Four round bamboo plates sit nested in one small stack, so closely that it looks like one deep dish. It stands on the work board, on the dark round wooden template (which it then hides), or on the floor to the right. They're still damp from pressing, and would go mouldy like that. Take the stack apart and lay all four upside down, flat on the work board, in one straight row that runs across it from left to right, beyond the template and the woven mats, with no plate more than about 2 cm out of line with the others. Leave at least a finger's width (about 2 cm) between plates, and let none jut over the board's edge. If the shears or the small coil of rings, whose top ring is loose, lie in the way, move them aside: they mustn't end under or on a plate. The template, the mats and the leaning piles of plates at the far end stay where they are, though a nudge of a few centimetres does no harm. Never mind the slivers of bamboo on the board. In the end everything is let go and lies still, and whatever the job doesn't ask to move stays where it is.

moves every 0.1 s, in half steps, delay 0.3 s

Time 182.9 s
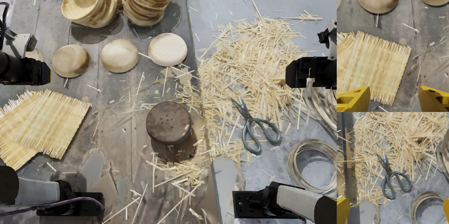C566 R583623326498587549600501501094 L403641339502595530600498500043

L481546571494492504483
L481548571494490504483
L481548569494492504492
L483552569494492506485
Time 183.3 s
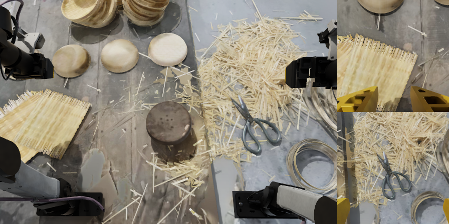C566 R583623326498587549600501501094 L400652348502597522600498502019

L485556569494492506485
L485556567494492506500
L485560565494492506500
L485562565496492506500
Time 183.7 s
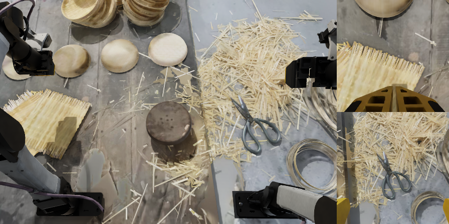C566 R583623326498587549600501501094 L398661355501599516600498503000

L487562563496492506500
L489566559496492506500
L491568557496492506500
L490570553496492506500
